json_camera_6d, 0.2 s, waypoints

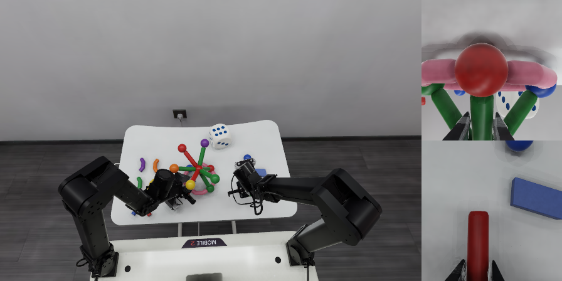R 143 174 922, -1 11 99, 97 -25 3, 16. L -73 156 934, 57 -14 81, -70 -60 39, 17. Camera 925, -1 -54 -84
{"right": {"position": [0.143, 0.174, 0.922], "rotation": [-0.250, -0.962, 0.109, 0.968, -0.248, 0.034], "gripper": 0.016}, "left": {"position": [-0.073, 0.156, 0.934], "rotation": [-0.431, 0.789, 0.438, -0.699, -0.599, 0.391], "gripper": 0.017}}

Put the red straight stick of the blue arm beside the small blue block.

{"right": {"position": [0.149, 0.187, 0.941], "rotation": [-0.052, -0.998, 0.029, 0.999, -0.051, 0.015], "gripper": 0.000}, "left": {"position": [-0.073, 0.156, 0.934], "rotation": [-0.432, 0.788, 0.438, -0.697, -0.600, 0.392], "gripper": 0.000}}
